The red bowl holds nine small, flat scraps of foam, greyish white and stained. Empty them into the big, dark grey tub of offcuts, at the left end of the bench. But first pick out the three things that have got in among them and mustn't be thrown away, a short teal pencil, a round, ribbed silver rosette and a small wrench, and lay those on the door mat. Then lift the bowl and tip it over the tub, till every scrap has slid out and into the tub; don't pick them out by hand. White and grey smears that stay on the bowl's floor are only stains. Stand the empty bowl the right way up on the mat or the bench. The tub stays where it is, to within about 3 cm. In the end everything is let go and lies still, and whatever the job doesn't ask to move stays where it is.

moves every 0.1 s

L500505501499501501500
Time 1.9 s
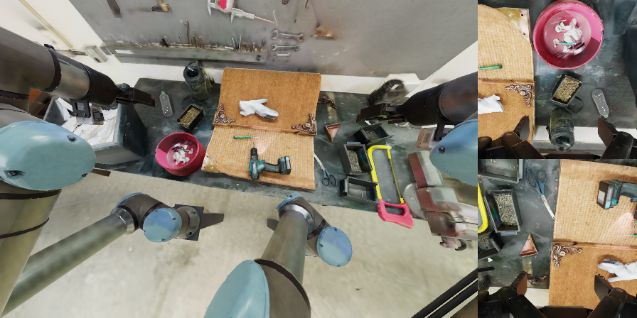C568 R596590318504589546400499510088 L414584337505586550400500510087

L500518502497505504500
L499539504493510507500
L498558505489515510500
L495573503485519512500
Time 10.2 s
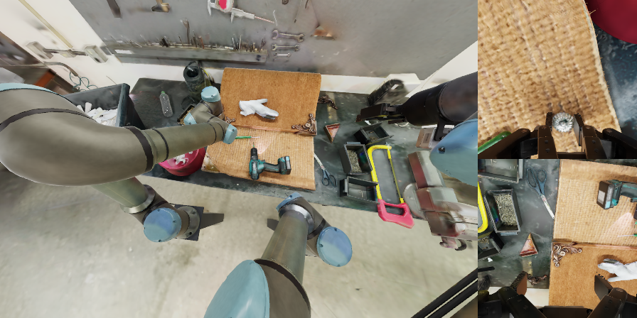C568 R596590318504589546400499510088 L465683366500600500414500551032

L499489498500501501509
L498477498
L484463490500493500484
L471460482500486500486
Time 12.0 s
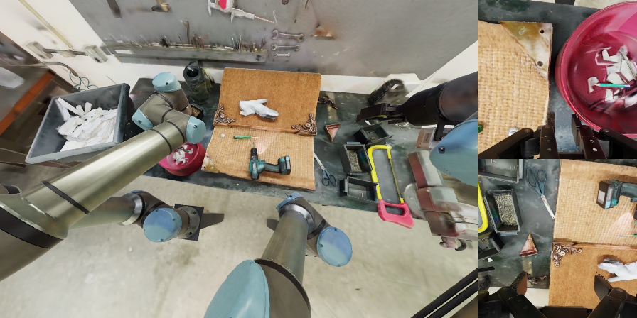C568 R596590318504589546400499510088 L434655347499600500400499504024

L418540461500468500500
L399551442501458500500
L409549435501458499500
L438534448501470499500
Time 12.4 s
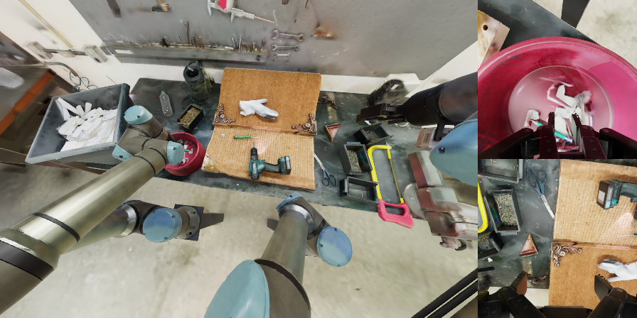C568 R596590318504589546400499510088 L403671328500600500409500458024

L472516473500485499500
L493504493500496500500
hold
hold
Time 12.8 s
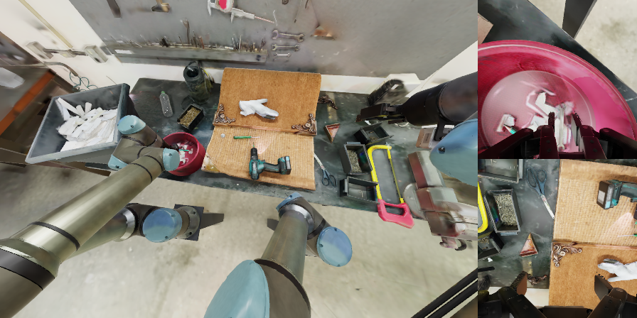C568 R596590318504589546400499510088 L399674324500600500413500451024

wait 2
L501504498499501501500
L502508496498501502500
L502513495497502502500
L502513495497501501500
L501514497
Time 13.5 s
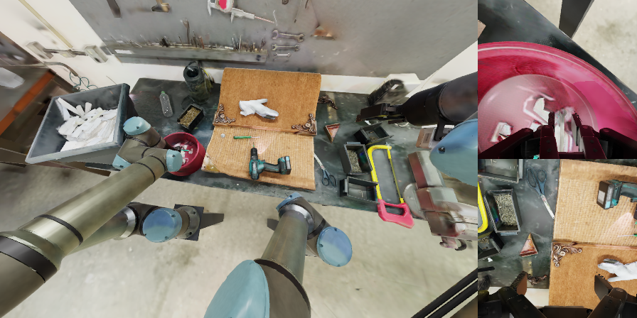C568 R596590318504589546400499510088 L399678323498600497412497452024

L501514498
L500513499
L500510498
L500505499500500500476
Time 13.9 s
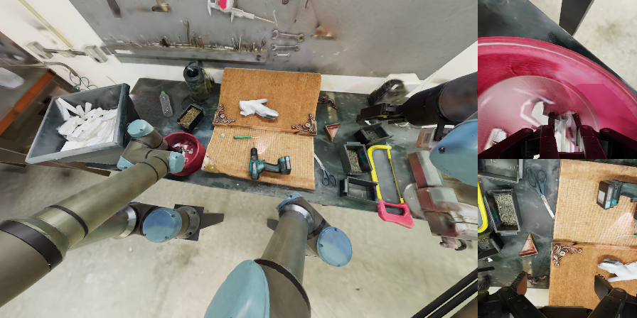C568 R596590318504589546400499510088 L399681322498600497412497452024

L500503499500500500476
L500501499500500500476
L500501499500500500489
L500487498500500500489
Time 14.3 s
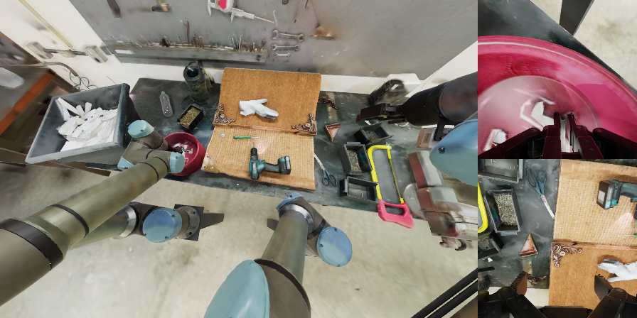C568 R596590318504589546400499510088 L399682322498600497412497452012

L500474499499500500489
L512456501500496500490
L524450502500491500490
L542451503502484500490
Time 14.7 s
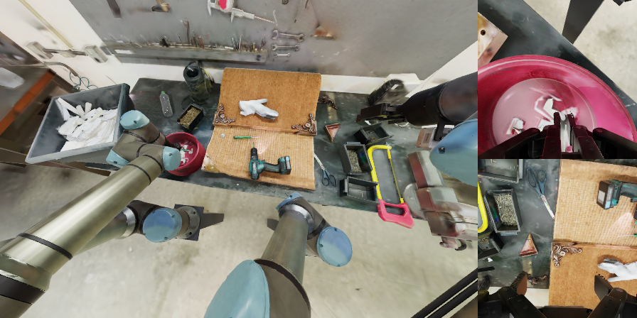C568 R596590318504589546400499510088 L405667323498600497416497446011

L550458503501480500490
L557463504501478500490
L556463504501478500490
L556463504502478500490
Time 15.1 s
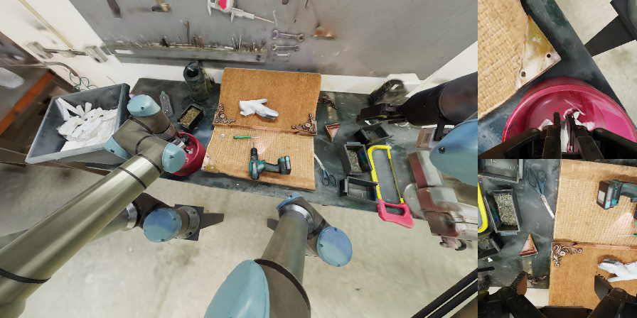C568 R596590318504589546400499510088 L424653324499600498433498426011

L555463503502478500490
L547469503501481500490
L537475502501485500490
L519488501500492500490
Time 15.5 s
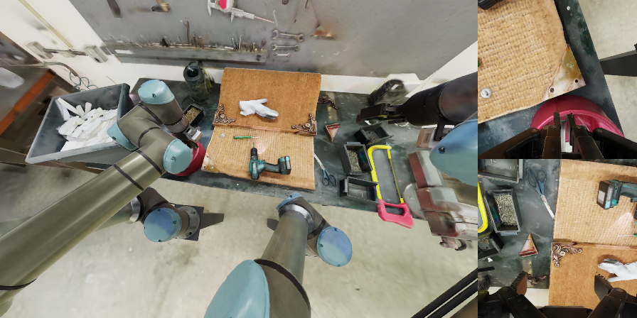C568 R596590318504589546400499510088 L440643325499600499451499413011

L508494500500497500490
hold
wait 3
L506504503
L524515509500498500490
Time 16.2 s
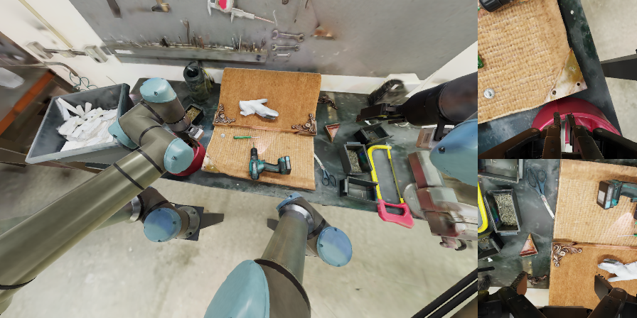C568 R596590318504589546400499510088 L442643326499600499452499412011

L548531516500496500490
L570548517500494500490
L581559513500493500490
L583565504500493500490
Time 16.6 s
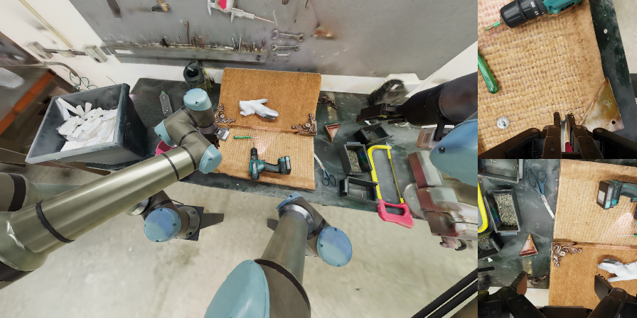C568 R596590318504589546400499510088 L467659332500600500459500409011

L576562496500493500490
L561554490500495500490
L539536491500496500490
L516518494
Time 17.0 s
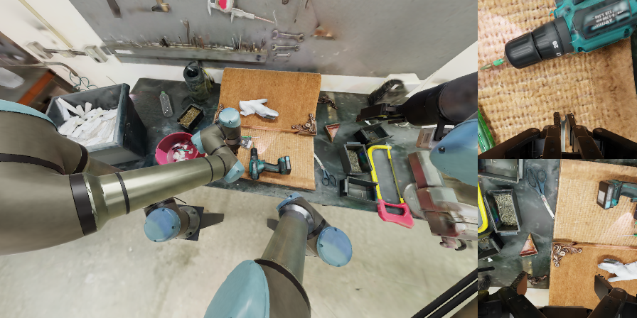C568 R596590318504589546400499510088 L487676329500600500464500407011

L503505498
hold
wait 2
L500504500
L500508500
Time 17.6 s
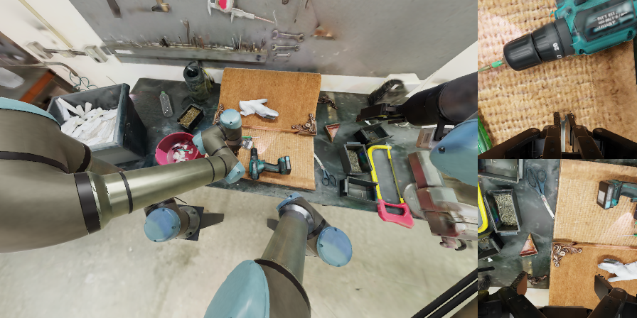C568 R596590318504589546400499510088 L487677329500600500465500406011

L500511499
L500511499
L500511499
L500510500
